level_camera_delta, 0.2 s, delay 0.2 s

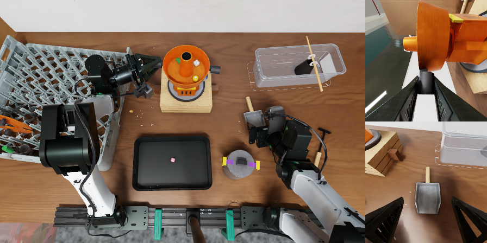R 273 720 247, -15 62 77, 98 0 19, 89. L -84 596 412, 92 0 39, 0 100 1, 24. Camera 789, 0 94 33, 100 0 0

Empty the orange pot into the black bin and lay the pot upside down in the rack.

R500500500500500500501 L499450473491501499476
